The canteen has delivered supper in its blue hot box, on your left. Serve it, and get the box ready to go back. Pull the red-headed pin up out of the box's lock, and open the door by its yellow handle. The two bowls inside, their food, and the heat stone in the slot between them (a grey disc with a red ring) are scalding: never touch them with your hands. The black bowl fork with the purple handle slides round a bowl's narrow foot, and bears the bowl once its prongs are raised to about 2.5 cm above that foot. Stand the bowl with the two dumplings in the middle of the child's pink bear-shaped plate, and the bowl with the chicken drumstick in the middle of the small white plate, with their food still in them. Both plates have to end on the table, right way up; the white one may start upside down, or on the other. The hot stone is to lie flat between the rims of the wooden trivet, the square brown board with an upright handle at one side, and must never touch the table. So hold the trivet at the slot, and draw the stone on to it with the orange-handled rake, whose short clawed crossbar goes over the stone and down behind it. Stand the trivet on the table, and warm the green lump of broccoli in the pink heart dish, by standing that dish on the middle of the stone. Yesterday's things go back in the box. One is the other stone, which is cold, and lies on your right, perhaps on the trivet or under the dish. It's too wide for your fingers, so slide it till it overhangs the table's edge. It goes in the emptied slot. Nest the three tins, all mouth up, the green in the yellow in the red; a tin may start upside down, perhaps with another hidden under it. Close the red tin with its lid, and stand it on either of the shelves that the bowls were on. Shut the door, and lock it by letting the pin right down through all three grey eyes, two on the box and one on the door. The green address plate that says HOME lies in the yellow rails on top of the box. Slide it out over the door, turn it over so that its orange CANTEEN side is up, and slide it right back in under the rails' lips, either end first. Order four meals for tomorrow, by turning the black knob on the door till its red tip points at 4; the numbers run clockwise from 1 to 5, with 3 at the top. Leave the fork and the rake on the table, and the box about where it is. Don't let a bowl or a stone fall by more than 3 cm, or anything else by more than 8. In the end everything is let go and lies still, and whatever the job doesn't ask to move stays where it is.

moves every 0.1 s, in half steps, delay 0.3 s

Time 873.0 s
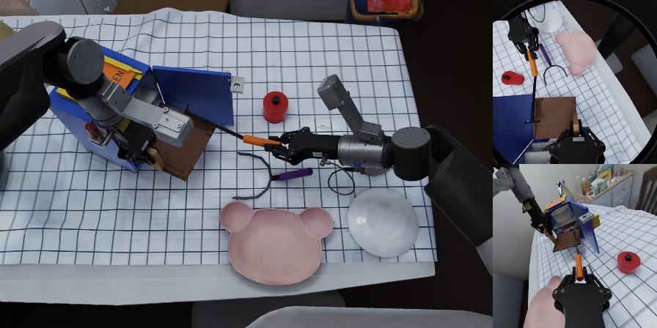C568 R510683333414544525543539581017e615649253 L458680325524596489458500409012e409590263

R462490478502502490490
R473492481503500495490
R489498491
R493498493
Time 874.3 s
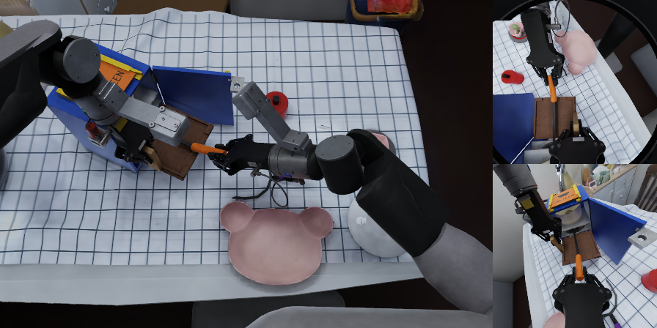C568 R485680329422556530552529580017e596656257 L457680325524596489458500409012e409590262

R445496528
R446496529
R447496528
R458496522
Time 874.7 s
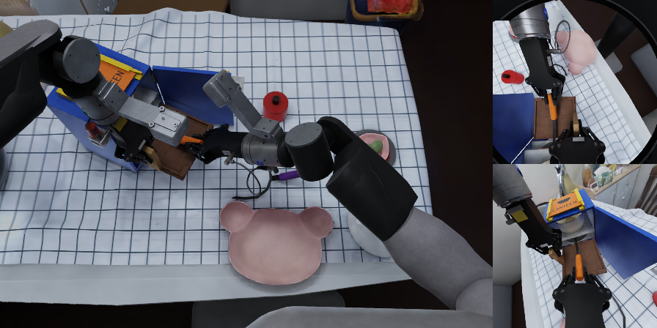C568 R473680334422556530552529580017e585655263 L457680325524596489458500409012e409590262

R464496516
R472498514
R478498511e489482521
R490498506e500486516
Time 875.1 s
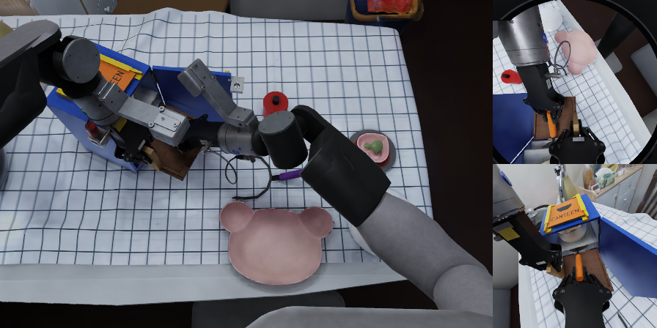C568 R464680339422555530552529580017e577652268 L457680325524596489458500409012e409590262

R501498507
R504508504
R504514504
R504516502
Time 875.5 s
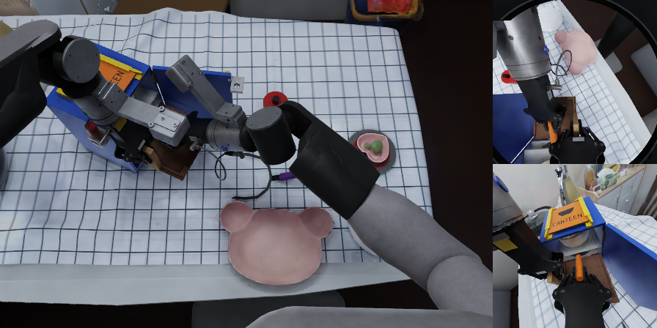C568 R460679340422555530552530580017e574650270 L457680325524596489458500409012e409590262

R504516502
R504512502
R504508502e508494506
R516504497e521498503
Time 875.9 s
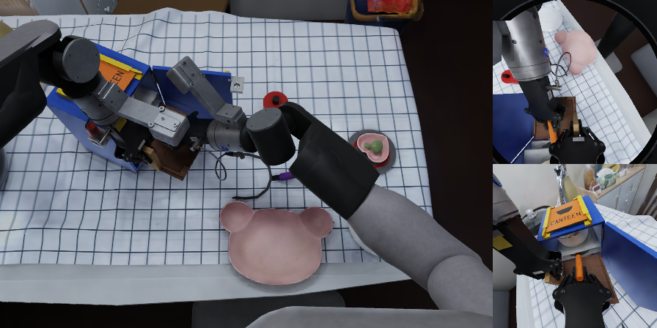C568 R460681340422555530552529580017e574650270 L457680325524596489458500409012e409590262

R530504495
R536504489
R536504484
R539504484
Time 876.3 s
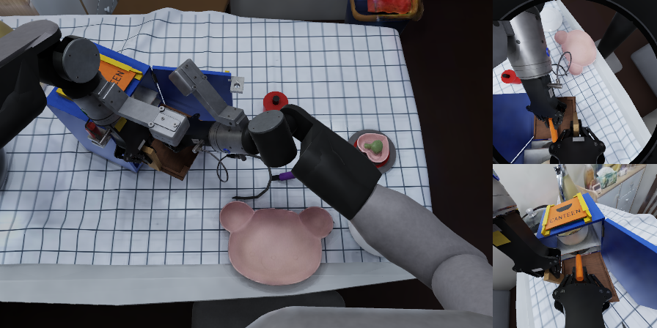C568 R461682340422555530552529581017e576650271 L457680325524596489458500409012e409590262

R542504484
R542504484
R542504484
R544504483
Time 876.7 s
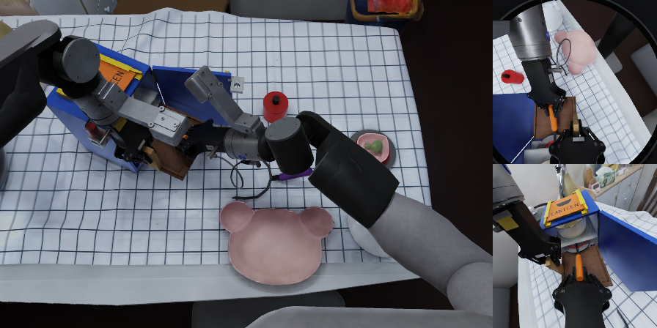C568 R468682336422555530552529581017e583652268 L457680325524596489458500409012e409590262

R545504484
R544506483
R542504484
R542504481
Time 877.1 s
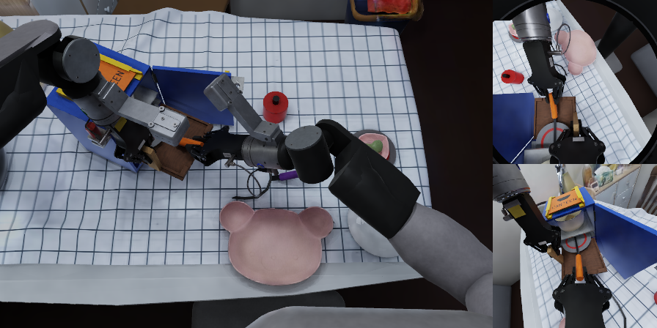C568 R476682333422555530552529581017e591653264 L457680325524596489458500409012e409590262

R544504483
R539504484
R535504485
R529504488
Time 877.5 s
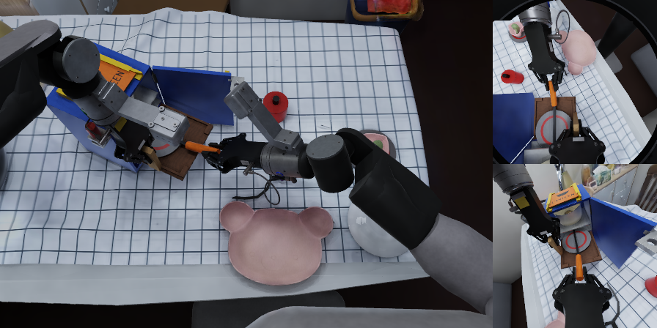C568 R484682329422555530552529580017e598654260 L457680325524596489458500409012e409590262

R523504490
R513502497
R506500498
R503500500
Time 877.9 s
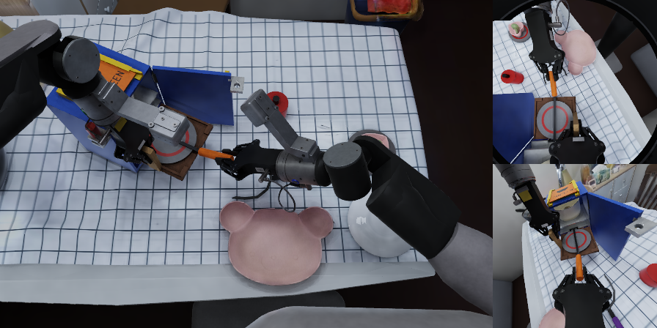C568 R490683327422555530552529580017e604654257 L457680325524596489458500409012e409590262

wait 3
R503486500 L520500490
R501470499 L544500480
R513456494 L540506473
R528448489 L524512473499500499490
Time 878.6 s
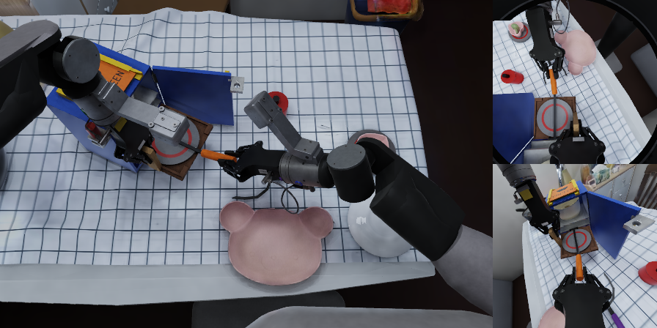C568 R491683326422555530552529580017e605653256 L457680325524596489459500409012e409590262

R528450499 L504524453499494499490e487482479
R521454508 L495534435500490500490e477478462
R520432525501504501490 L481528412499488501490
R525410537 L480520405500490500490
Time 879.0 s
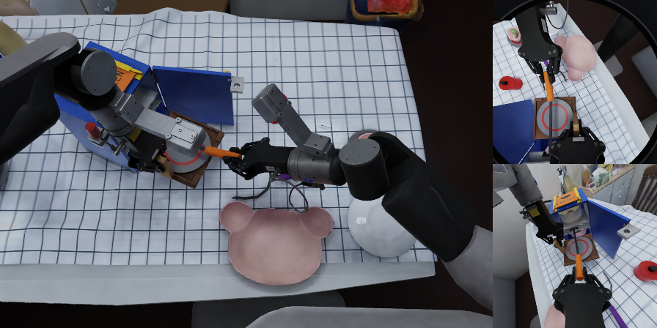C568 R494675324422556530552530580017e607652256 L463681320525596490460501408012e407590260

R531394553503506503490 L477512402499492499490
R537388563503508503490 L477506402499494499490e467506406
R544410571503508503490e521448551 L474508405e473512401
R547436574503508503490e537438545 L476512406
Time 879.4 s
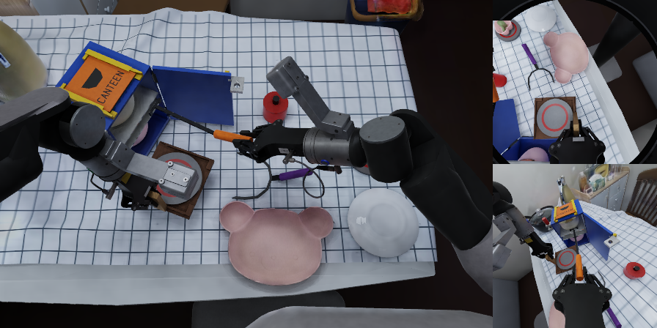C568 R500661329423556530553531579017e608650259 L459687303525596492467500406012e401589247

R560482580503508497490 L480524411500502497490
R555506574503508500490 L482536414
R561546574501510499490 L487536431497504497490
R562572573499508499490e530472500 L495534449497504497490
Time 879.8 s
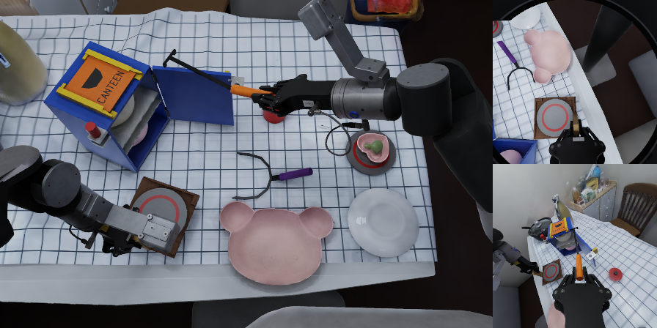C568 R508646342423554534556532576017e611642267 L453690284525597492468501405012e396593228

R563596567497508497490e518482500 L496524469
R561602566500508497490 L502518475497502500490
R552608556499508499490 L503508489
R551614551497508497490 L503502495
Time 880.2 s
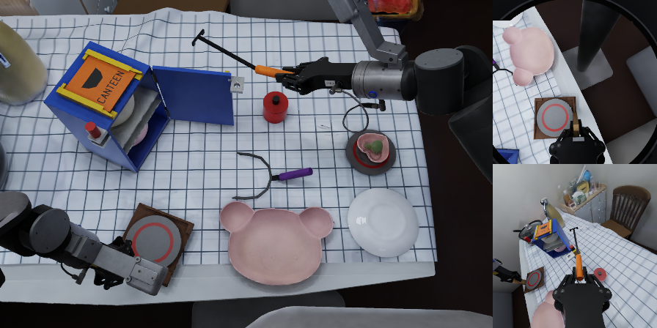C568 R519656357424553539559532574017e616637268 L450696273525596492466501406012e396597215

R545614545496506498490 L503500497
R545614545497508497490 L503500497
R544604544497508497490e457518514 L503500497
R539594541497508497490e451516520 L503500497
